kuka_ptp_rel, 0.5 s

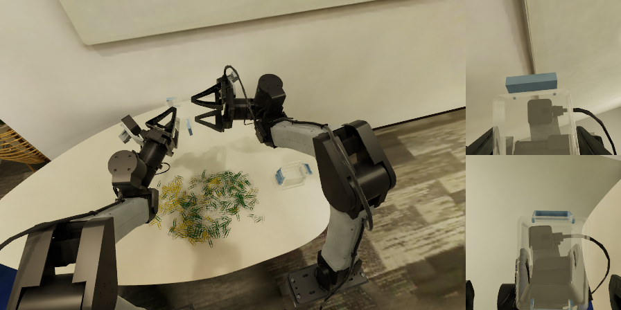R joints 9 112 70 51 -69 85, 443 -1 261, 20 98 6, 24 1 -97, 97. L joints -11 100 43 71 27 -86, 444 67 250, 76 -61 21, -28 -2 96, 54. Camera 12 27 701, 52 -14 -84, -27 -96 0

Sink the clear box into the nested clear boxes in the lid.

R: PTP_REL {A1 2.05, A2 1.29, A3 2.11, A4 -1.11, A5 2.15, A6 -0.32}
R: GRIP(98.0)
L: GRIP(47.8)
